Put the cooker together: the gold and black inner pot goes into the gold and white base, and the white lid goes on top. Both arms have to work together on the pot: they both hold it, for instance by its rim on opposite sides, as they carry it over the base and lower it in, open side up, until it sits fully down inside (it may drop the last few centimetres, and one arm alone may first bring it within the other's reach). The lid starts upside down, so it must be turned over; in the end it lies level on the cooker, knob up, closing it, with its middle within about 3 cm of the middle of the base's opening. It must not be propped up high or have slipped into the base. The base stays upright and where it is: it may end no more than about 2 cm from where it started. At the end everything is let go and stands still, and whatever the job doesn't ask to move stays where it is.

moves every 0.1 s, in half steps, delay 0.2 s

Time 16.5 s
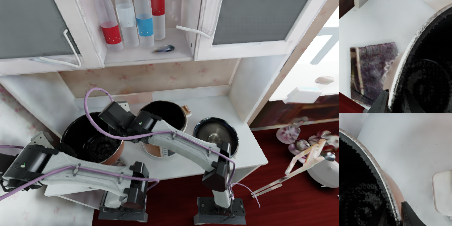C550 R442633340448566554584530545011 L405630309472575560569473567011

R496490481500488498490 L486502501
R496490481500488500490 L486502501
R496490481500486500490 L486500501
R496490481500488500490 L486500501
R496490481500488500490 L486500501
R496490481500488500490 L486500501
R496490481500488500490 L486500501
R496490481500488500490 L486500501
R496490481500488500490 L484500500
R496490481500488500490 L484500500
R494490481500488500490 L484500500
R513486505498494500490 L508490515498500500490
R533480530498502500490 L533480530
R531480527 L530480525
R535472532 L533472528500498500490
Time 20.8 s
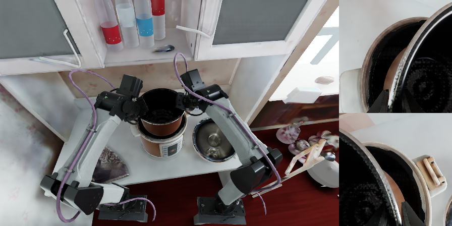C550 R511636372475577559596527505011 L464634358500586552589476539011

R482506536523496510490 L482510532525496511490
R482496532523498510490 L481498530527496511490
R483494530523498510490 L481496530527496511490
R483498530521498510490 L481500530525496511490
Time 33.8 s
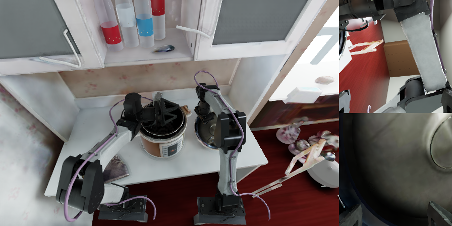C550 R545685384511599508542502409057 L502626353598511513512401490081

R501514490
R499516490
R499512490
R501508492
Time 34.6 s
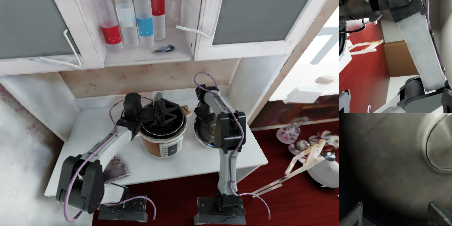C550 R545686383511599506543501410057 L502626353598511513512401490081

R494458497
R496434496502498500500
R501420494506496499500
R509418487515488496500
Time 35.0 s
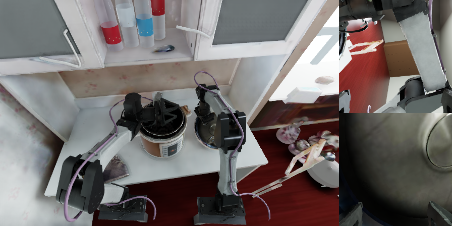C550 R545682383511599506543501410057 L502626353598511513512401490081

R518408482525480495500
R528396483535476492500
R533394491543472489500
R538402502546472487505
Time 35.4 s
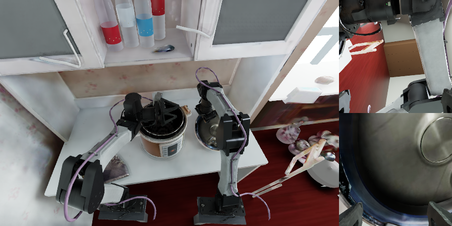C550 R546674379510599512550505413057 L502626353598511513512401490081

R542412506546472487505
R533434514535480490500
R522452518527488491500
R512466523519494494500
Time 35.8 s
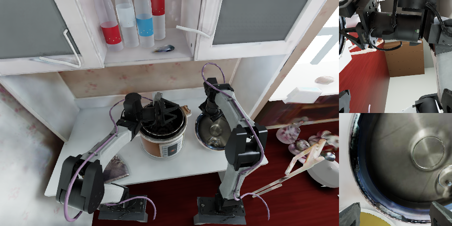C550 R551663376510595529561517423061 L502626353598511513512401490081

R508478517513498495500
R509478513511500495500
R509478511511502495500
R507478509510502497500
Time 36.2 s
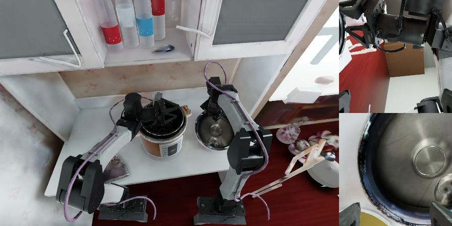C550 R551662377511594533564519426061 L502626353598511513512401490081

R505480507508502497500
R504482504506502499500
R502488502
R500492502
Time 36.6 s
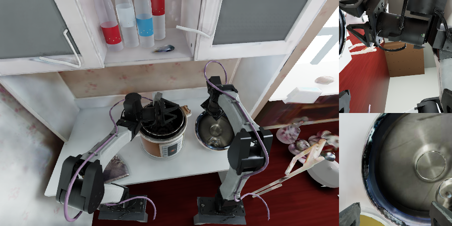C550 R552660378512592536564520426061 L502626353598511513512401490081

R500494502
R500494502
R500494502
hold
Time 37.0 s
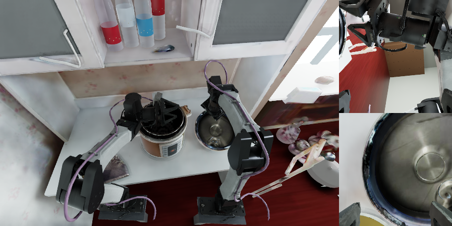C550 R552660378513592536564520426061 L502626353598511513512401490081

hold
hold
hold
hold
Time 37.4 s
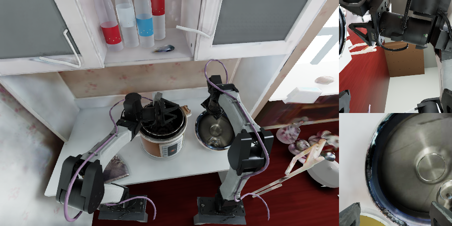C550 R552659379513592537564521426061 L502626353598511513512401490081

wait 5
R486520519490500499500
R474538539478502498500
R469550547474502497500
R463578544462502494500
R460586532456502493500
R465572526461502492500
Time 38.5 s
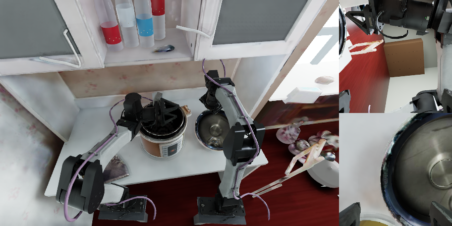C550 R549661388513594532562517424061 L502626353598511513512401490081

R472582517461502492500
R479588504459502492500
R487580495465500492500
R496584481469500493495
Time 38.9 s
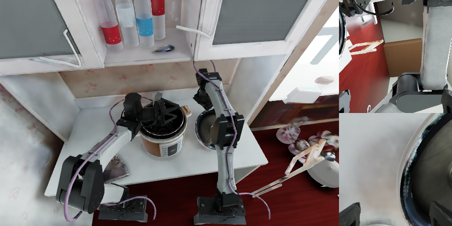C550 R544668398514596522561509422061 L502626353598511513512401490081

R502578466471500493495
R503574472477498493500
R502562482485498494500
R500536498
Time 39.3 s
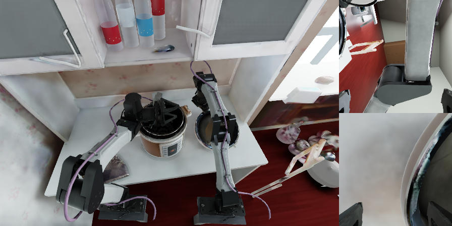C550 R545681396517598508561496421057 L502626353598511513512401490081

R499520506
R501514506
R502516504
R502518502
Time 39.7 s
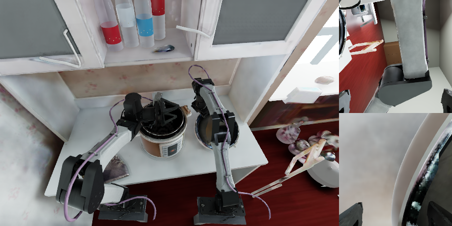C550 R545685396517598508561496421057 L502626353598511513512401490081

R502520498
R502520498
R502514498
R502508498
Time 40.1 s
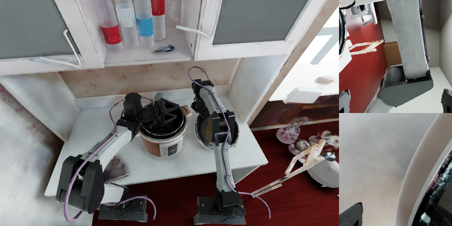C550 R545688396517598509561496421057 L502626353598511513512401490081

R502504498
R503504494
R503504492
R503504492
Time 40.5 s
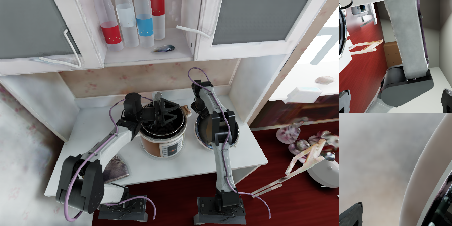C550 R545688397517598510561498421057 L502626353598511513512401490081

R503502494
hold
hold
hold
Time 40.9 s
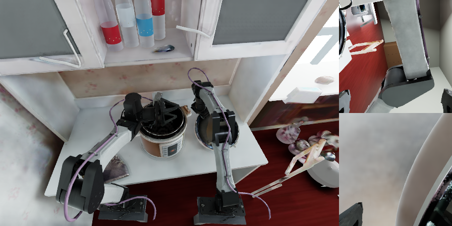C550 R545689396518598509562496421057 L502626353598511513512401490081

hold
R498500498498500500460
R498500498498500502460
R498500500500500502462
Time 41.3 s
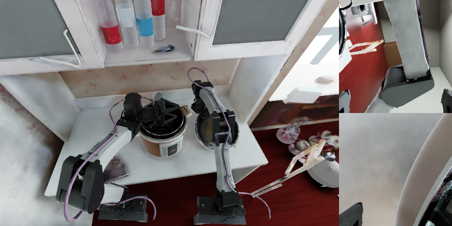C550 R545688396518598509562496422038 L502626353598511513512401490081

R495500508504500502480
R495500508504500502481
R495500508504500502481
R500472502511498509490 L503494510492500503500
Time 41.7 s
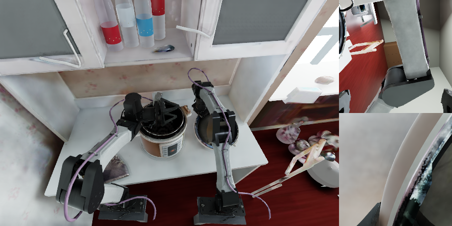C550 R546688395519598507562494421020 L502626353598511513512401490081

R505444494520496516490 L504488519485498508500
R505436494522496518490 L504484521483498510500
R508416497528496519490 L502480520483498512500
R510402497532496519490 L500488518478496516500
R508404497531494515490 L500496516480496514500
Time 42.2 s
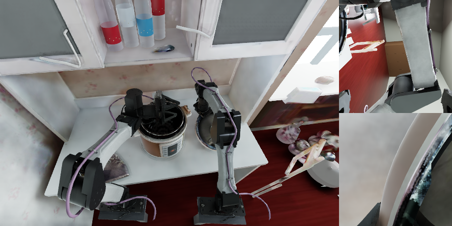C550 R547684393511598514562504422019 L503623356598515513516401498081

R508388497535494516490 L496496516478496516500
R511378495539492516490 L494496515476496518500
R513390491533494512490 L495494513478496516500
R517382492535494512490 L493500505487498513500
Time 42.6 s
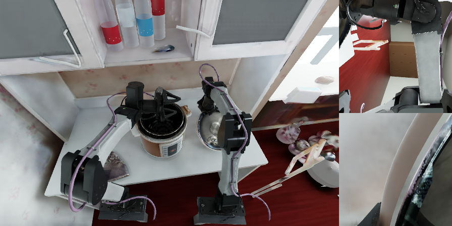C550 R548673391498596526562522425019 L503620360596524512523403509081

R517380494539494514490 L494508499491498509500
R512392497537492514490 L494508499493498505500
R511382493540492516490 L496500502
R509370489544492517490 L496494504
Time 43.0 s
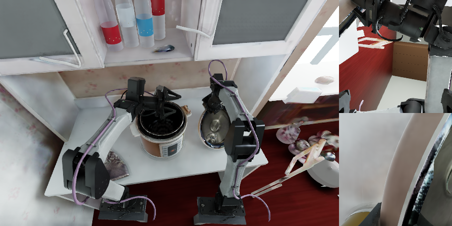C550 R550665388491594534560532427018 L503621360595529511527405515081

R505370488547492515490 L498492504
R498362480545492515490 L500494502
R489358475541492514490
R482364476539492514490
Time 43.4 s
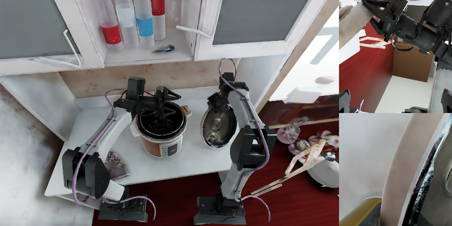C550 R552656383483589542557544431018 L503620360595529512527405515081

R475364469537492514490
R472362465535494516490
R471364467535494516490
R468358464538494518490
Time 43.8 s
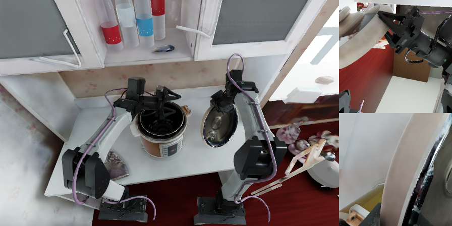C550 R549645377477585547556551435018 L503620360595529512527405515081

R466350464542492519490
R465346468546492519490
R461342468550490521490
R459342466552488522490
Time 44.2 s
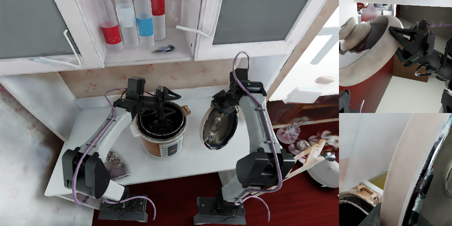C550 R546635368470582549553557437018 L503620360595529512527405515081

R459348468552486522490
R455346465554484522490
R453346467554482524490
R453348469554480524490
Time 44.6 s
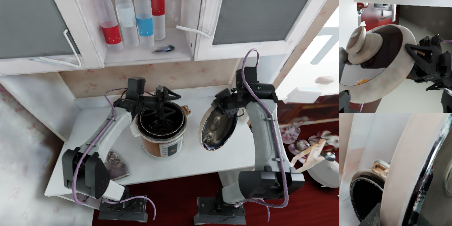C550 R543626361465576554551564443018 L503620360595529512527405515081

R460362484550482519490
R457370487550482519490
R459378492548484519490
R459380492550484521490
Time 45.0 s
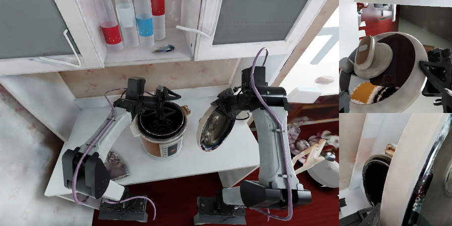C550 R540619355459571557549570448018 L503620360595529512527405515081

R456380493550484521490
R456382495548482521490
R458388500548482519490
R458392502546482519490
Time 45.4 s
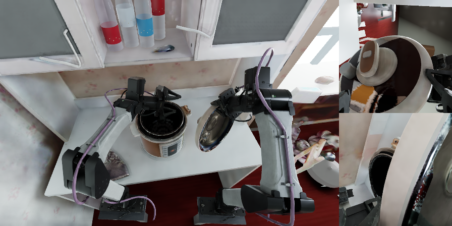C550 R538615351455567559547574451018 L503620360595529512527405514081

R460392502546482517490
R460390500548482517490
R460390502548482517490
R463392504546484517490
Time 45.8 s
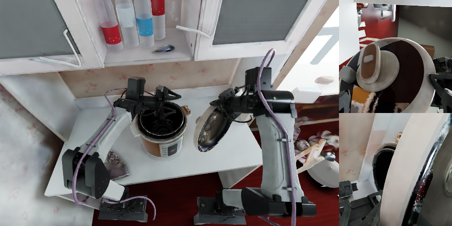C550 R536614350453566559546575452018 L503620360595529512527405514081

R465396506546484517490
R467398511547484515490
R469400511547484515490
R469400511547484515490
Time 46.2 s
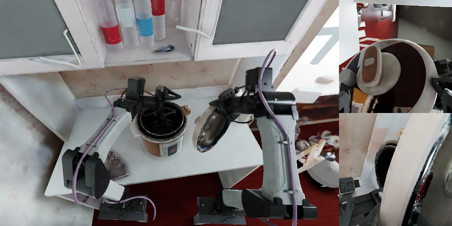C550 R536613349453565559545576453018 L503620360595529512527405514081

R469400511547484515490
R470404513545486513490
R474412519541486510490
R481426526537490508490
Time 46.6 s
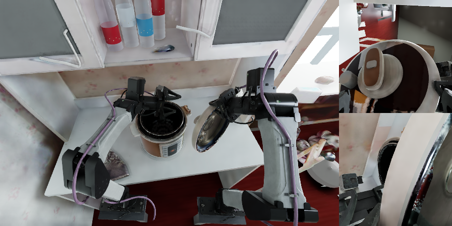C550 R534610348450562560544579456018 L503620360595529512527405514081

R489446531530492505490
R495464532524496503490
R499474528518498500490
R501478526516500500490
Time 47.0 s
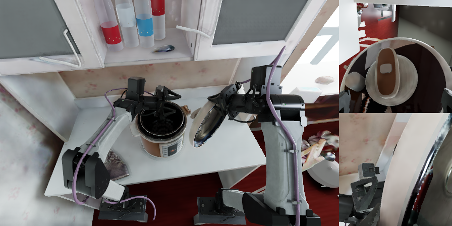C550 R532604348444554563542584466018 L503620360595529512527405515081

R503484524514500499490
R502488520510500499490
R503492514506502499490
R503500510
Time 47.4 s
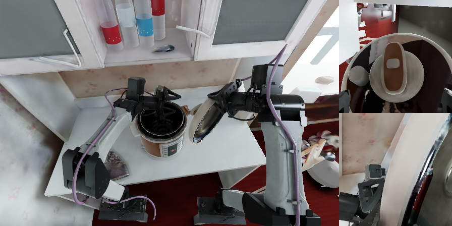C550 R531601350444550566542586471018 L503620360595529512527405515081

R503502506
R504504504
R504502504
R504502502
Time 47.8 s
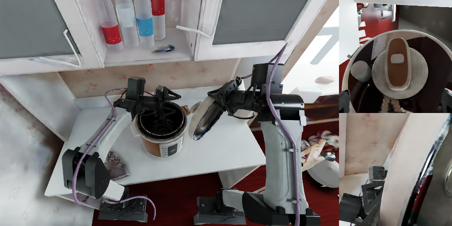C550 R531601351444549566542586472018 L503620360595529512527405515081

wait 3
L528506499494506495495
L557512496489510491495
L565516497489510489500
L572516500489508489495
L566506507491504489495
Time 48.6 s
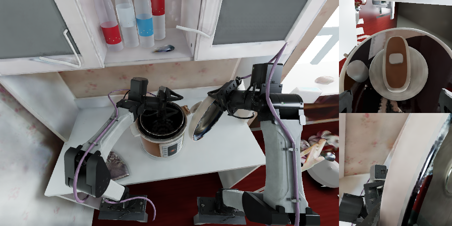C550 R532601351444550567542586471018 L509623359596527506526405518076

L553498510497502490500
L547498509499500494495
L539498510500498496495
L537498510
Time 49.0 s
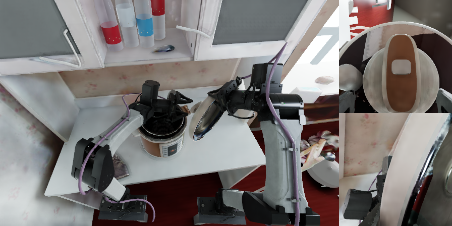C550 R532601351445550567542586471018 L518625359597523502522405522070

L527496509
L523492510504498498495
L521490510504498496495
L523488508
